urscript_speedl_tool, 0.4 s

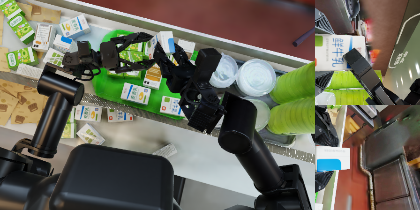R 24 735 265, -36 46 81, 90 40 17, 38. L -6 770 270, 99 -4 16, 16 9 -98, 61. Camera 1144, 0 99 13, 100 0 0

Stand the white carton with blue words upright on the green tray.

speedl(in_tool([0.031, -0.020, -0.015, -0.28, -0.18, -0.69]), a=5) # right
rq_move(190) # right
speedl(in_tool([0.020, 0.003, 0.023, 0.23, 0.74, -0.08]), a=5) # left
rq_move(131) # left
